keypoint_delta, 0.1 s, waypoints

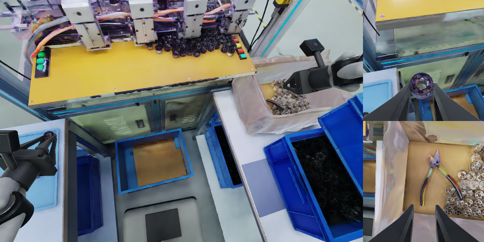R 395 427 321, -11 91 41, 96 0 27, 24. L -323 466 128, -3 47 88, 100 1 3, 25. Camera 652, 8 92 39, 100 -9 0

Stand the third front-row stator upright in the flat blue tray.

R504493498498500500507500502 L484524480505505495516505499
